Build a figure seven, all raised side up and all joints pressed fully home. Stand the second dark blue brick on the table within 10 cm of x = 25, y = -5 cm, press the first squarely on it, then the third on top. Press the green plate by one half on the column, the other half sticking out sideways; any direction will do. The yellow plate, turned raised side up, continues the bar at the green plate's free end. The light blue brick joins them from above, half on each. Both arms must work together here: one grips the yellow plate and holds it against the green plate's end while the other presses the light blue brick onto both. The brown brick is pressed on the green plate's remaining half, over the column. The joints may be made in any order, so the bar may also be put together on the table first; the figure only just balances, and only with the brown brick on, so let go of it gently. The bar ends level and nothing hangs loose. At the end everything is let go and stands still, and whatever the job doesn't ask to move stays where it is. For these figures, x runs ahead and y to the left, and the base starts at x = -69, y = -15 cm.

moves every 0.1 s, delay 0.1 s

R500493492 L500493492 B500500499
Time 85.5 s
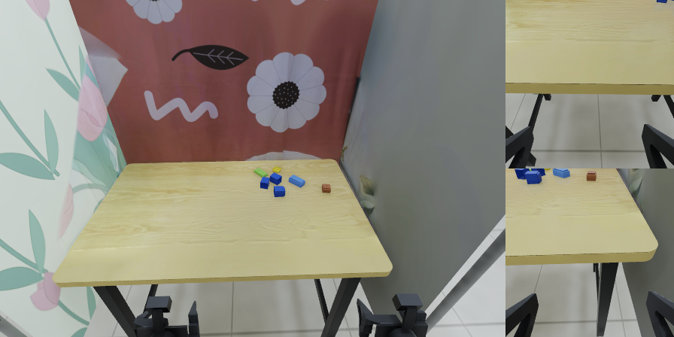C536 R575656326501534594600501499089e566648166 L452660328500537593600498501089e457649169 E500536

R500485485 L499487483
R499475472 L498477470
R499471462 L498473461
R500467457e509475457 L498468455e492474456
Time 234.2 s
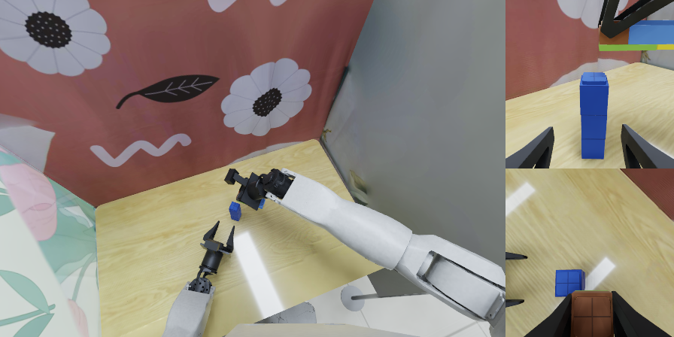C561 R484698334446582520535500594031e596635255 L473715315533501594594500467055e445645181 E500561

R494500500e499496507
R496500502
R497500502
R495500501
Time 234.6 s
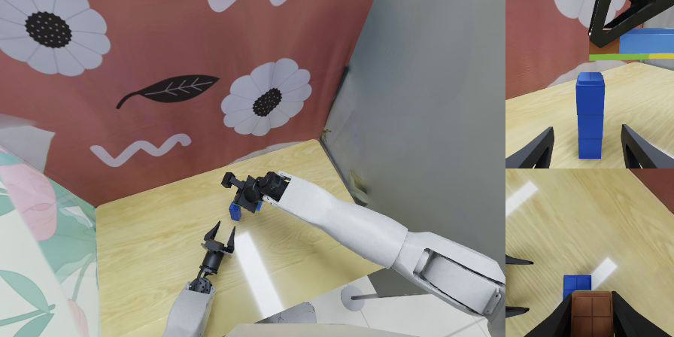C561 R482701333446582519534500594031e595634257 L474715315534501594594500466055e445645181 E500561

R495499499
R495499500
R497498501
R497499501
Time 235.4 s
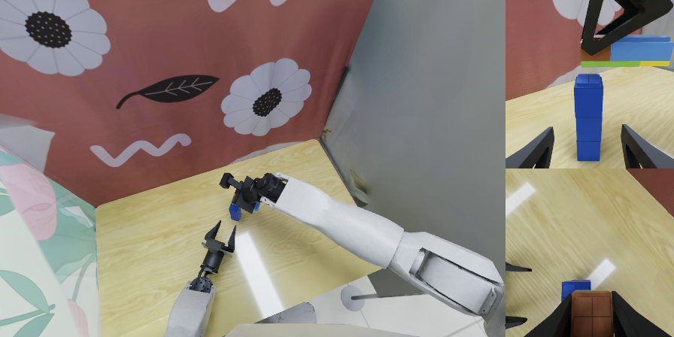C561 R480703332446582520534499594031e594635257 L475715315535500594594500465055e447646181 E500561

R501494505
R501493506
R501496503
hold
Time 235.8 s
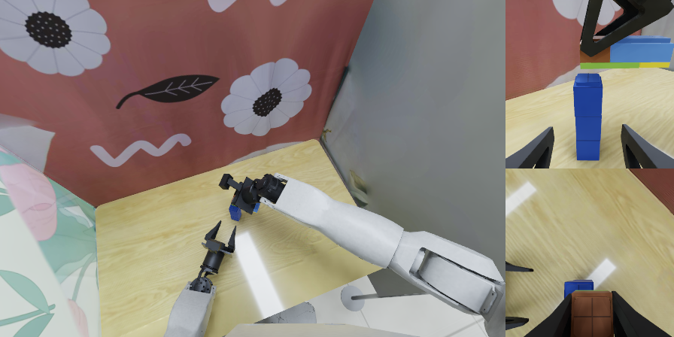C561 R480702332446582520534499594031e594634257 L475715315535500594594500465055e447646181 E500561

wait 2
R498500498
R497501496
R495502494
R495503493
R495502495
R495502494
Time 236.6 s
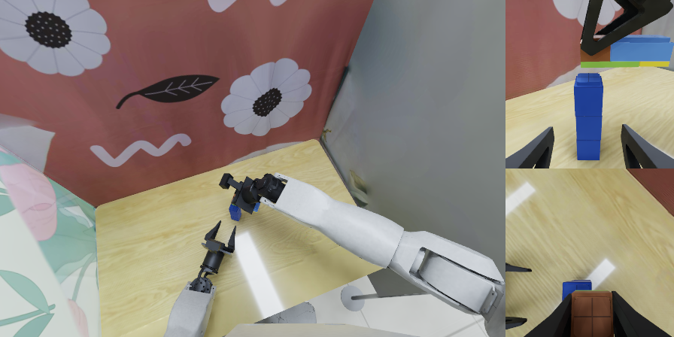C560 R480702333446582521534499594031e594634257 L475715315534500594594500466055e447646181 E500561

R495503495
R496503495
R496503496
R497503496
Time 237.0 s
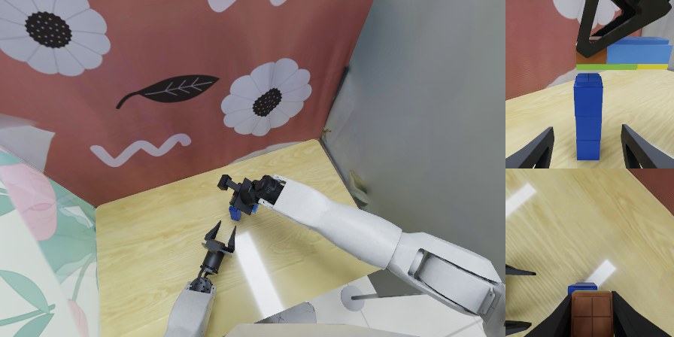C560 R478702332445581521534499594031e593635257 L475715315534500594594500466055e447646181 E500561

R497502496
R497502496e502497503
R497501497e502496504
R499501497
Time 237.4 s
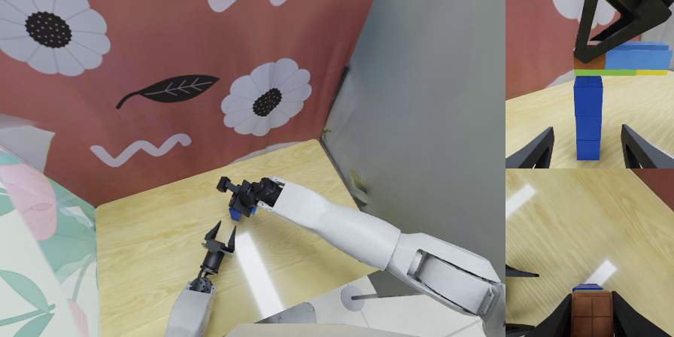C560 R477704329445581520534500594031e593635257 L475715315534500594594500466055e447646181 E500561

R500497504
R500497504
hold
hold
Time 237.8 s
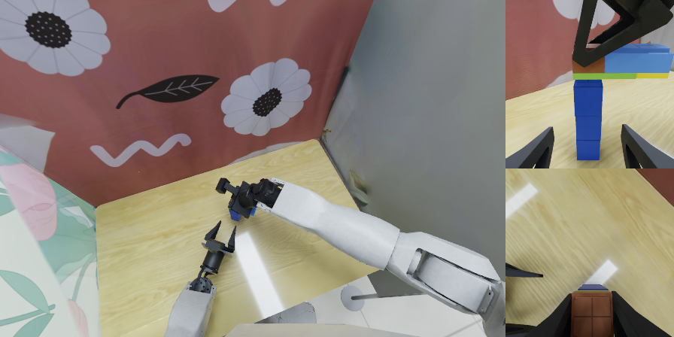C560 R477704330445581520534500594031e593635257 L475715315535500594594500466055e447646181 E500561

hold
R500500499
R500501500
R500501500
R500501500
R499501500
R499502500
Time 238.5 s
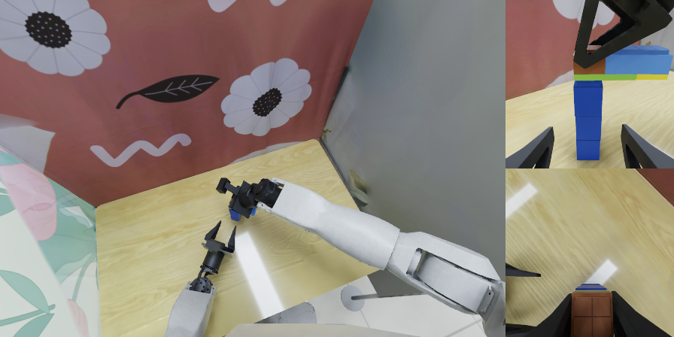C560 R477705330445581520534500594031e593635257 L475715315534500594594500466055e447646181 E500561

hold
R498500499
hold
R498501499
R499502498
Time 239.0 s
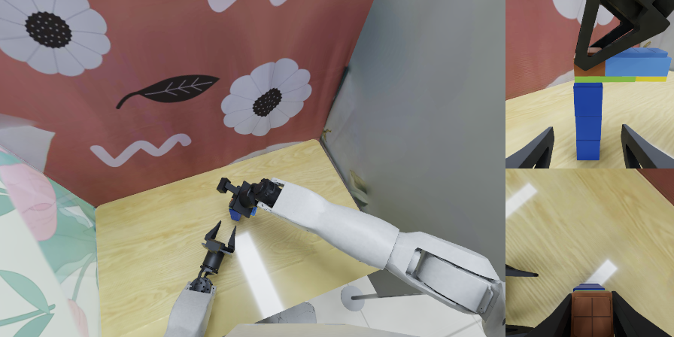C560 R477705330445581520534500594031e593635258 L475715315535500594594500466055e447646181 E500561

R501504498e503496503
R502506497e504496503
R503507497
R505505500
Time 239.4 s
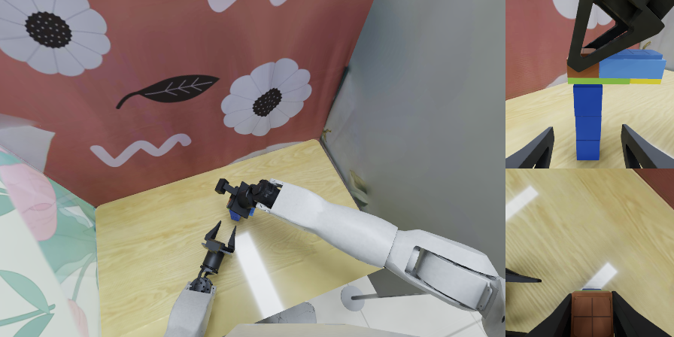C560 R476705330444580520533499594031e593634259 L475715315535500594594500466055e447646181 E500561

R505504499
R505504499
R505504499
R505504499
R505504499
R505504499
R504503500
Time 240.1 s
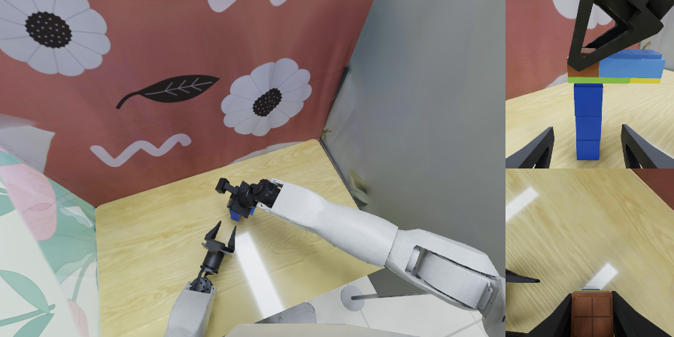C560 R476705330443580520534500594031e593634259 L475715315535500594594500465055e447646181 E500561

R503503499
R503502499
R503499500
R502495502
R503492502
R502488503
R504487504
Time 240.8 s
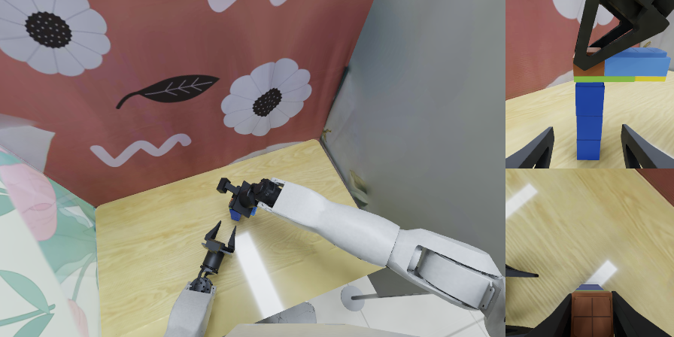C560 R478705330445581520534500594031e594633259 L475715315535500594594500465055e447646181 E500561

R503486503
R499490502
R495495500
R491495499
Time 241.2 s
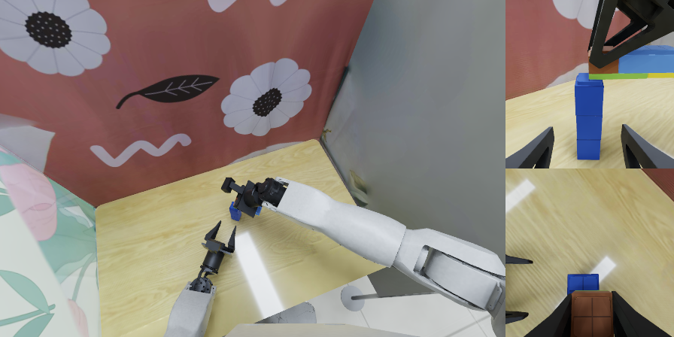C560 R482705331447582520535499594031e596633259 L475715315535500594594500465055e447646181 E500561

R490495498
R489494499
R490493499
R491493500e500496505
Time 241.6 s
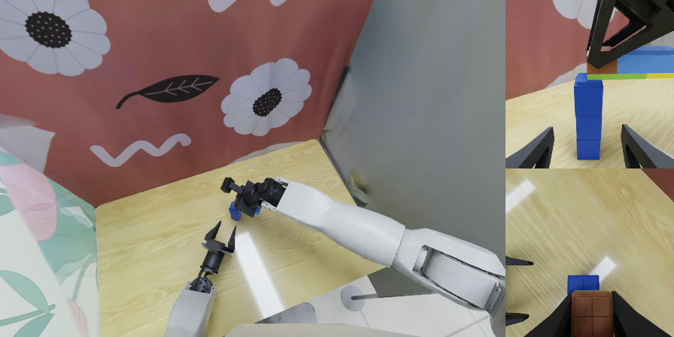C560 R481705331447582520534499594031e596633259 L475715315535500594594500465055e447646181 E500561

R491493500e500496506
R492494499
R494493501
R494493501
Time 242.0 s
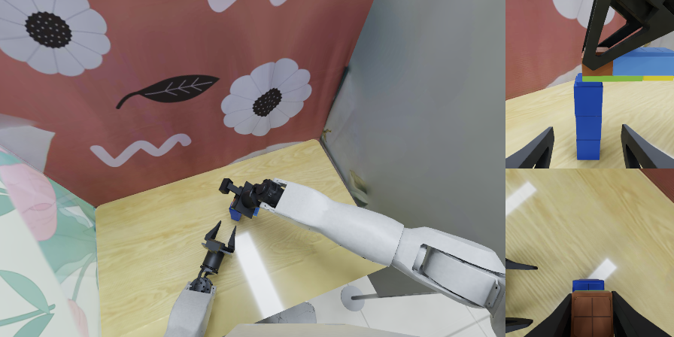C560 R479705330446582520534499594031e596632260 L475715315535500594594500465055e447646181 E500561

R494493501
R494493501
R495494501
R496495501
R497496500
R498497500
R498498500
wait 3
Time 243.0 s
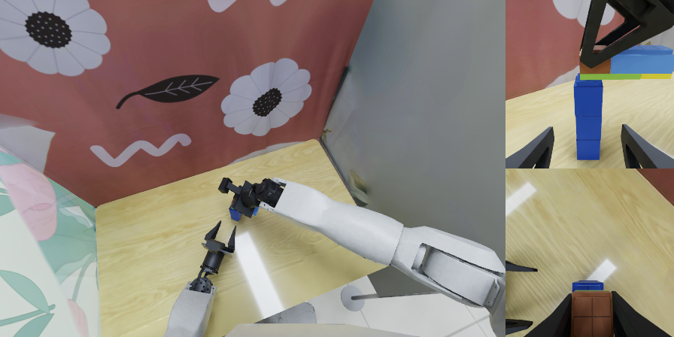C560 R479705330446581520534499594031e596632260 L475715315535500594594500465055e447646181 E500561

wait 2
R499501498501501500490
R497502497
R496503495
R496502495
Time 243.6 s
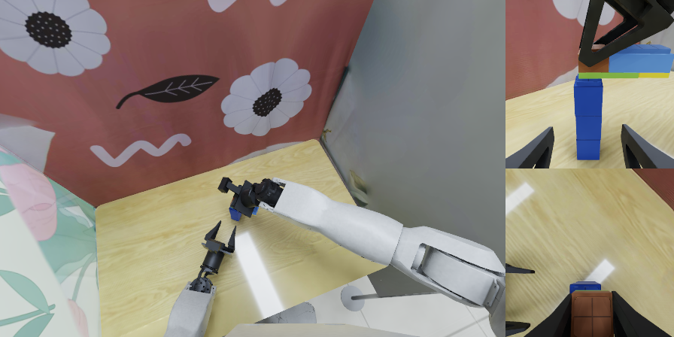C560 R478704331446581522535498594031e595632260 L475715315535500594594500465055e447646181 E500561

R497502495
R499502496
R499502497501501500490
R499502497
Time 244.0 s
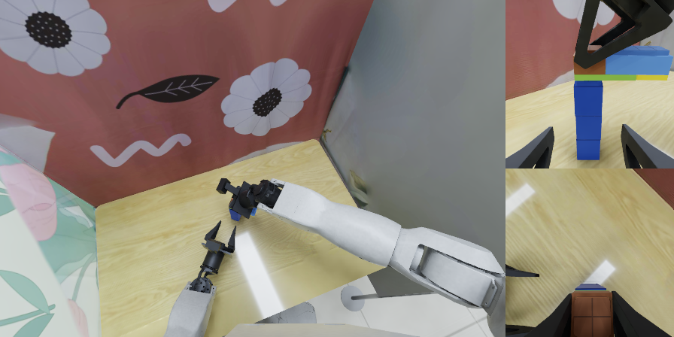C560 R477705330446581522535498594031e595633260 L475715315535500594594500465055e447646181 E500561

R499502496e501497502
R500501497e501497504
R501501498
hold
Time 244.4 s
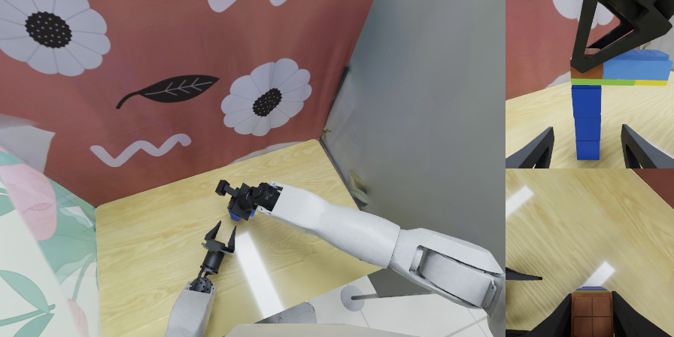C560 R476705329445580523536498593031e595633260 L475715315535500594594500465055e447646181 E500561

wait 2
R502499502
R503498503
R503497504
R502497503
R501497503
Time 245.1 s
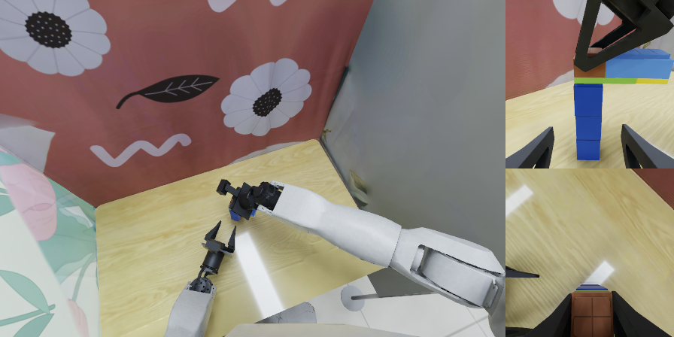C560 R477705330445581523536497593031e595633260 L475715315535500594594500465055e447646181 E500561

R501497502
R501498502
R501498502e502494507
R501498502e502494507
R501497504
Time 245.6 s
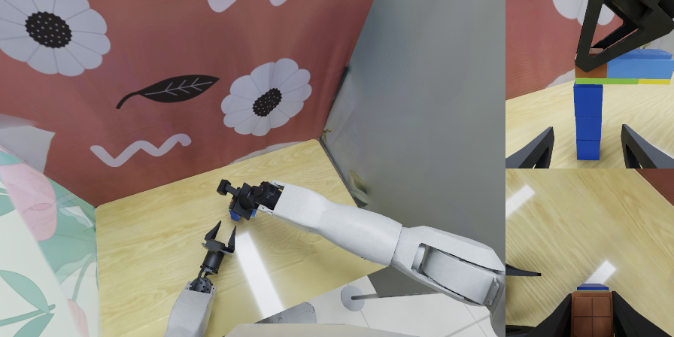C560 R477705329445581522535499594031e596632261 L475715315535500594594500465055e447646181 E500561

R501498502
hold
hold
hold
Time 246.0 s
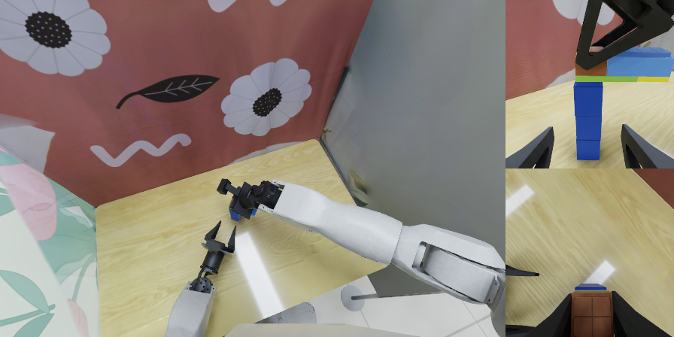C560 R478705330445581522535498594031e596631261 L475715315535500594594500465055e447646181 E500561

hold
hold
hold
hold
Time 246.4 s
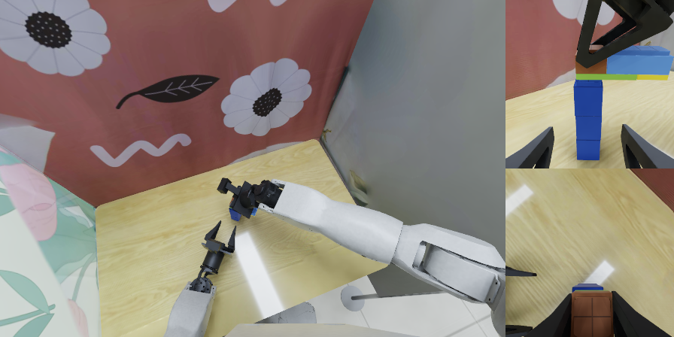C560 R478705330446581523536498593031e596631262 L475715315535500594594500465055e447646181 E500561

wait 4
R499499499
R499498499
R499499498
R499499499
R499499499
R498499498
R499499498e501497504
R499499499e501496504
R500498501
hold
hold
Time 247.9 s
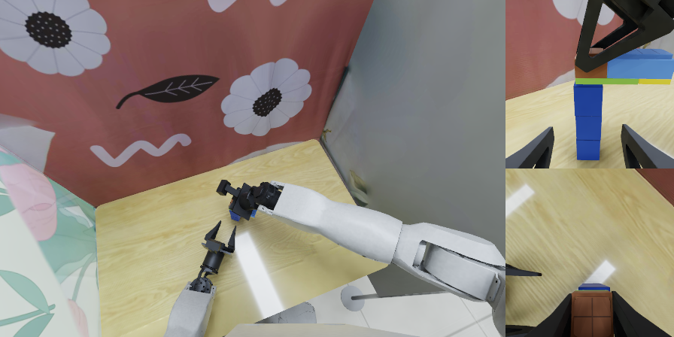C560 R477705329445581522535498593031e596631262 L475715315535500594594500465055e447646181 E500561

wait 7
R500498501
R500498501
R500498502
hold
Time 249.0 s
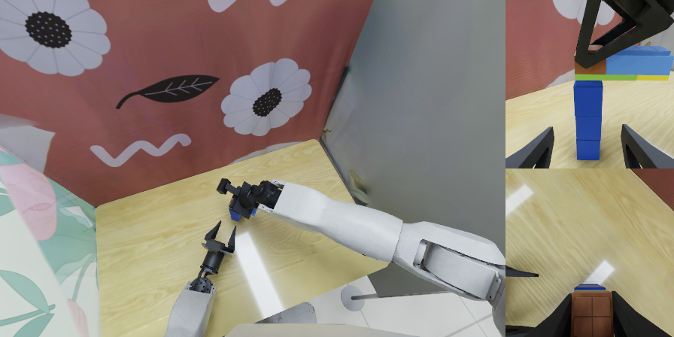C560 R478704330446581523536498593031e596630263 L475715315535500594594500465055e447646181 E500561

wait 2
Re501496504
Re501496504
R501498502
hold
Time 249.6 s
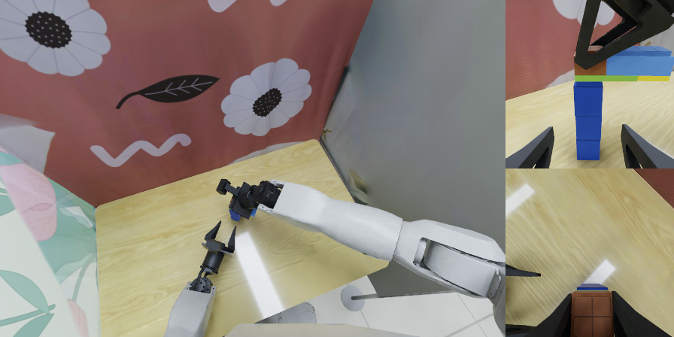C560 R477705330446581522535498594031e597630264 L475715315535500594594500465055e447646181 E500561

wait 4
R499500500
hold
R497499500
R496499499
R496499499
R496499499
R496499499
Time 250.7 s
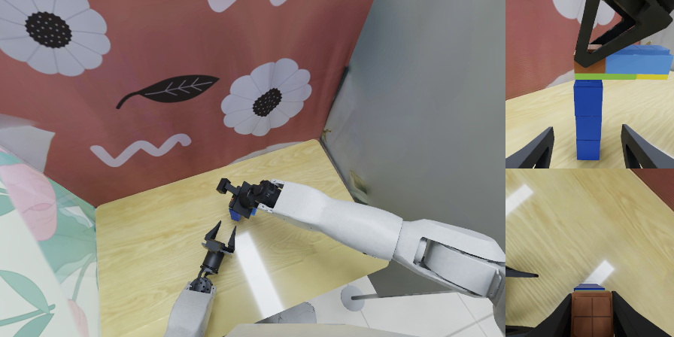C560 R477704330446581523536498593031e597630264 L475715315535500594594500465055e447646181 E500561

R496499500e498496506
R497500499e498496506
R498499501
R498499501
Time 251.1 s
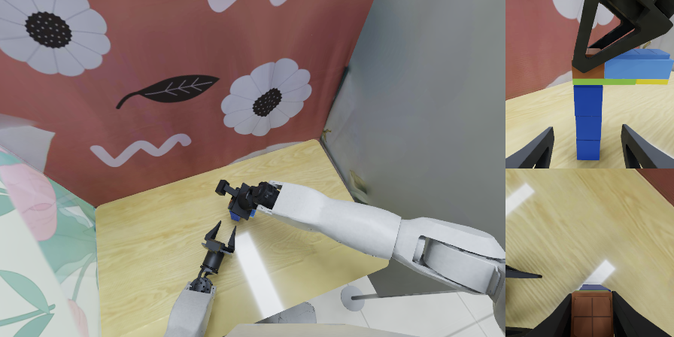C560 R477705329446581522535498594031e596629265 L475715315535500594594500465055e447646181 E500561

R498500500
R499500499
R500501500
R501503499
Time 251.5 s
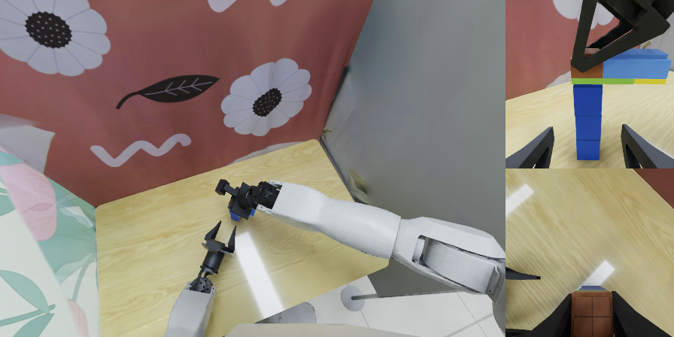C560 R476705330446581522535498594031e596629265 L475715315535500594594500465055e447646181 E500561

R501503499
R502504498
R503505498
R502504499
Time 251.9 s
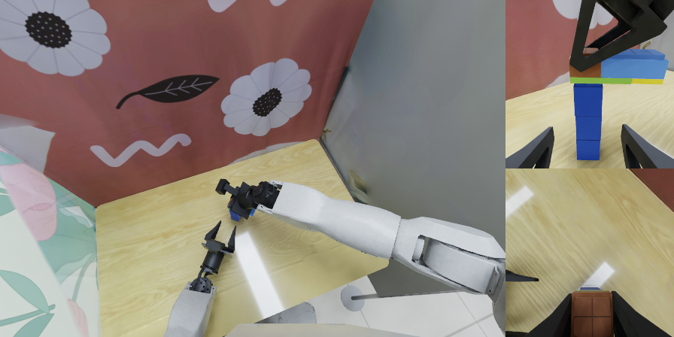C560 R476705330445580523535498594031e596629265 L475715315535500594594500465055e447646181 E500561

R501503499
R502502499
R502503498
R502503499
R501502499
R502501499
R502501499
hold
R500497500
R499493501
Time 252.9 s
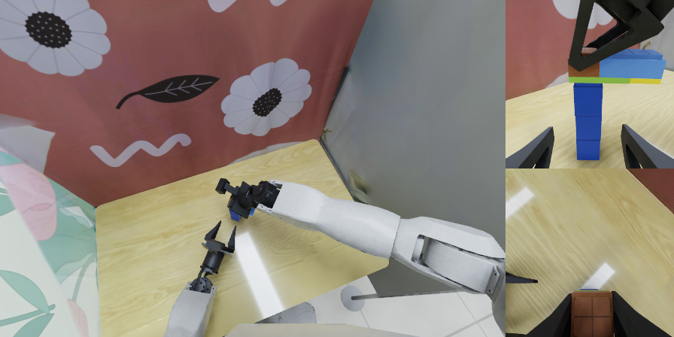C560 R476705331444580523535498594031e596629265 L475715315535500594594500465055e447646181 E500561

R500490502
R500486504
R503486504
R505487505
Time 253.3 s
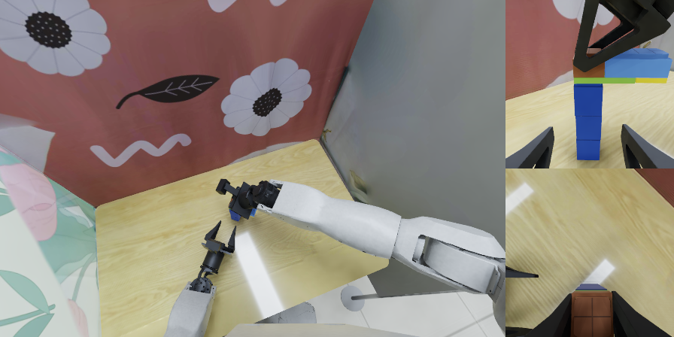C560 R478705330446581522535498593031e597629265 L475715315535500594594500465055e447646181 E500561

R501490503
R496494502
R494496500
R494497499e499496505
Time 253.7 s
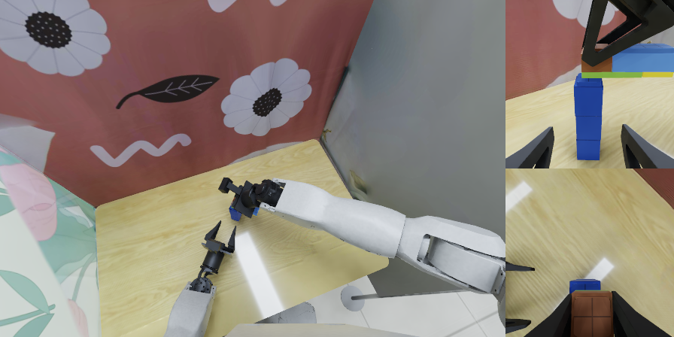C560 R479704331447582522536498593031e598628266 L475715315535500594594500465055e447646181 E500561

R493495499e499495506
R494494501
R495493503
R495493503
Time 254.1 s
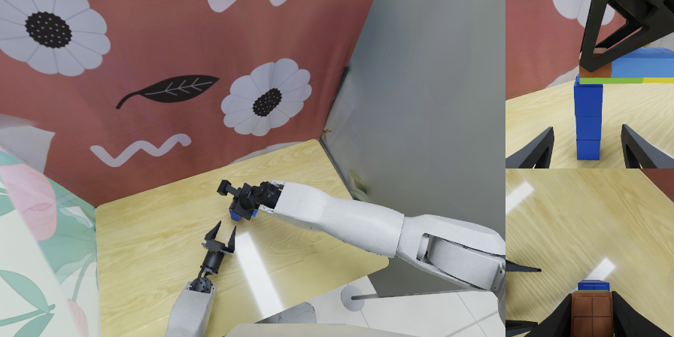C560 R478705329447582522535498594031e598628266 L475715315535500594594500465055e447646181 E500561

R495493502
R495493502
R496494502
R498496501
R499497501
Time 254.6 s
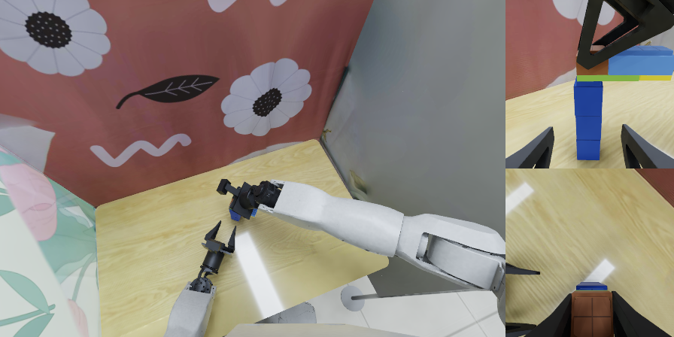C560 R478705330446581522535498594031e598627267 L475715315535500594594500465055e447646181 E500561

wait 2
R499499500
R499501500
hold
R498501499
hold
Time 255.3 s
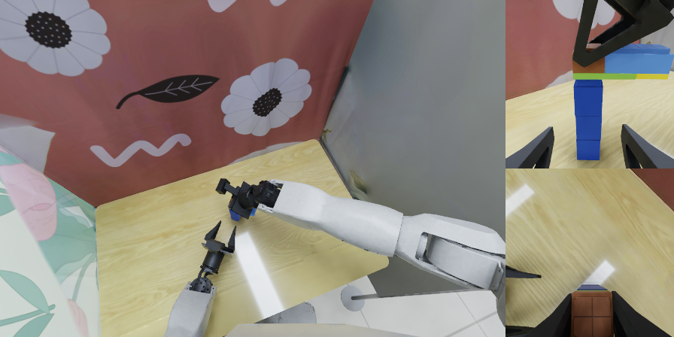C560 R477704330445581522535498594031e597627267 L475715315535500594594500465055e447646181 E500561

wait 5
R500501499
R500502499
R501502499
R501502499
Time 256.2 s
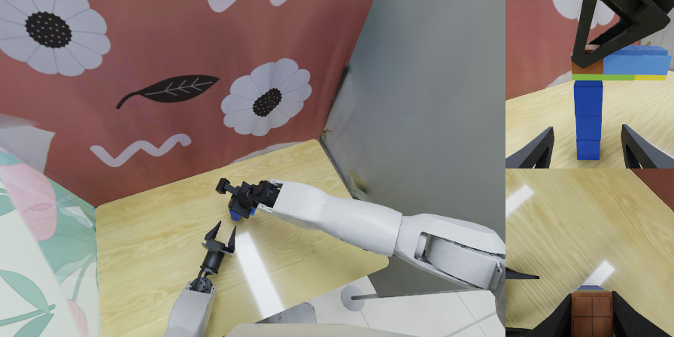C560 R477704330445581522535498594031e597628267 L475715315535500594594500465055e447646181 E500561

hold
R501501499
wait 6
R502498500
R504496500
R504496500
R506498500
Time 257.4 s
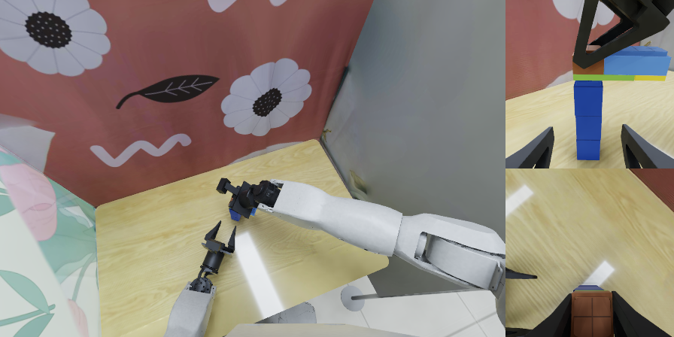C560 R478705330445581523536498593031e597627267 L475715315535500594594500465055e447646181 E500561

R502500499
R500501498
R499502498
R499502498
R499501498
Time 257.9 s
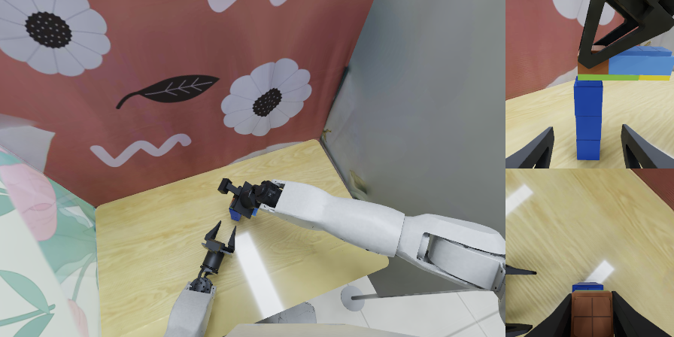C560 R478705330446581523536498593031e598627267 L475715315535500594594500465055e447646181 E500561

R498500499
R498500499e499496505
R498500499e499496505
hold
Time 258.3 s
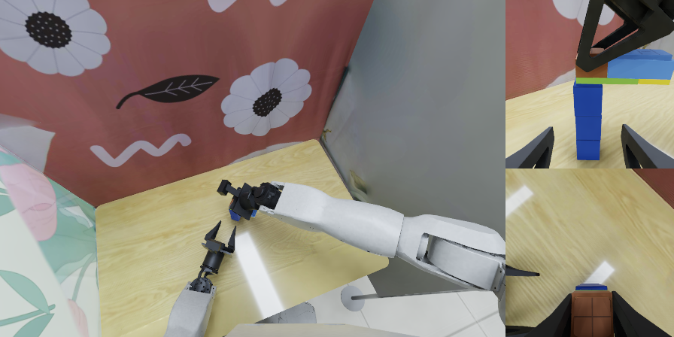C560 R477705329445580523536498593031e598627267 L475715315535500594594500465055e447646181 E500561

R502499501
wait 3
R499499500
R499499501
hold
R499500501
hold
R499501500
hold
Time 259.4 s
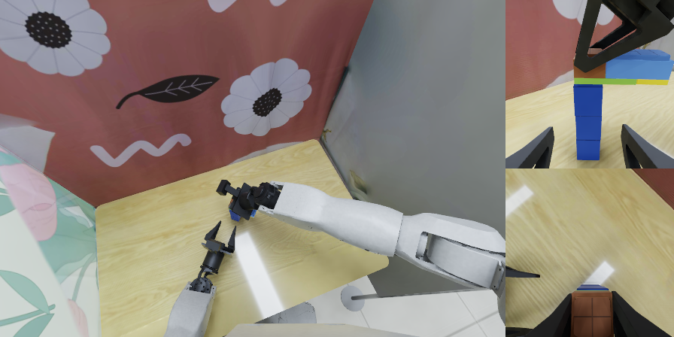C560 R477705329445580523536497593031e598627267 L475715315535500594594500465055e447646181 E500561

R500502500
R501503499
R502504499
R503505498
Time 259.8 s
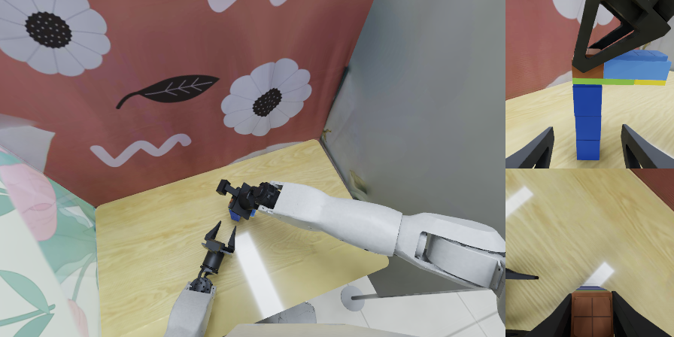C560 R477705330445580523536497593031e597627267 L475715315535500594594500465055e447646181 E500561

R503505498
R504506498
R504506498
R504506498
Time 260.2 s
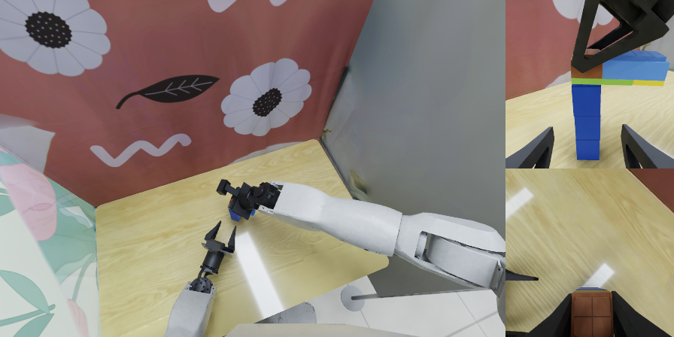C560 R477705330444579524535497593031e597627267 L475715315535500594594500465055e447646181 E500561

R503505498
R503504498
R503504498
R502502499
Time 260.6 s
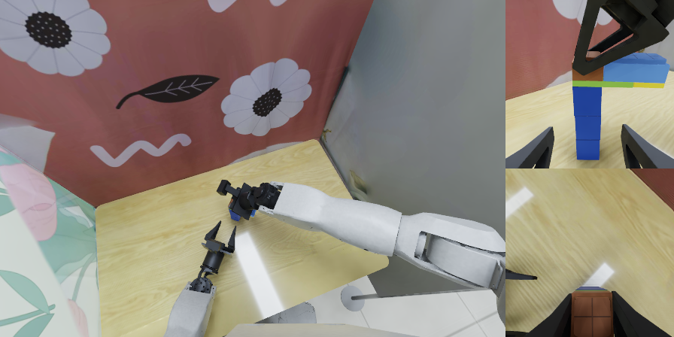C560 R477706330444580523535497593031e597627267 L475715315535500594594500465055e447646181 E500561

R501502499
R501502499
hold
R501500499
R501499499
hold
R501498499500500501490
R501498499
R501498500
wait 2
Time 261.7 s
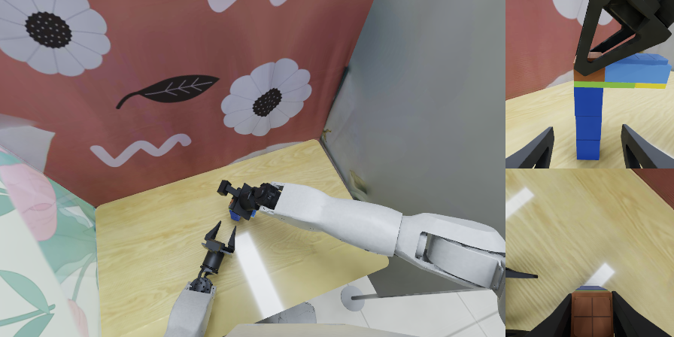C560 R477706330444580523535498594031e598627267 L475715315535500594594500465055e447646181 E500561

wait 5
R500499501499500500490
R500499502
R501499503498500500490
R501499503
R500499502
hold
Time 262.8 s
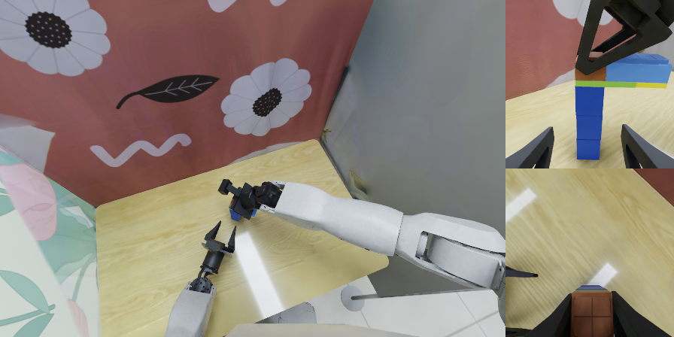C560 R478706330443580522535500594031e598627267 L475715315535500594594500465055e447646181 E500561

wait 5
R500499500
R500498500
hold
hold
hold
hold
R500498500
R499497501
R499497501
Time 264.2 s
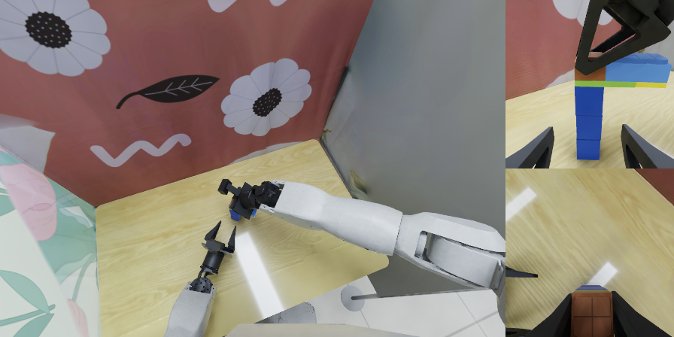C560 R478706330444580521536500593031e598627268 L475715315535500594594500465055e447646181 E500561

R499498501
R499498501
R499497501
R499498500
R499498500
R499498500
R499498501
R499498501
R499498500
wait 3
R500499500501500500506
hold
R500499500500499500508
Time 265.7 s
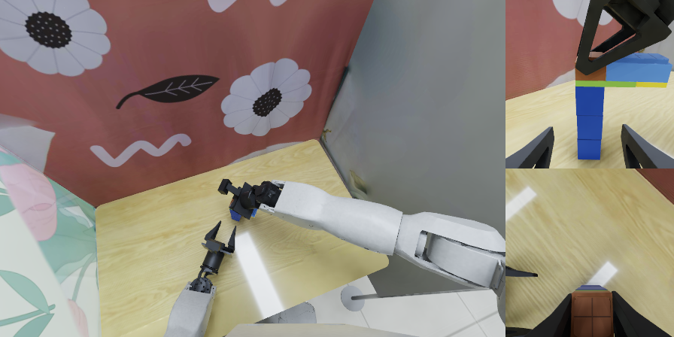C560 R478706330444580521536500593031e598627268 L475715315535500594594500465055e447646181 E500561

hold
R500499500500500500514
hold
R500499500500500500496
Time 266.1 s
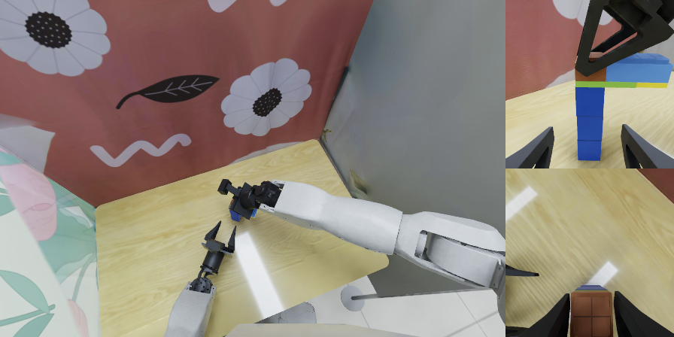C560 R478706330444580521535500594040e598627268 L475715315535500594594500465055e447646181 E500561

R500499500500500500491
R500499500500500500504
R500499500500500500508
R500499500500500500516
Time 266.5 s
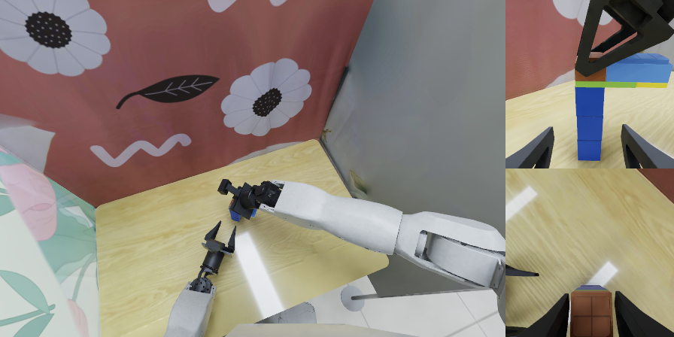C560 R478706330444580521535500594039e598627268 L475715315535500594594500465055e447646181 E500561

R500499500500500500513
R501497500500500500513 L499499496
R501495500500500500507 L498499492
R504488499 L494500483e502495487
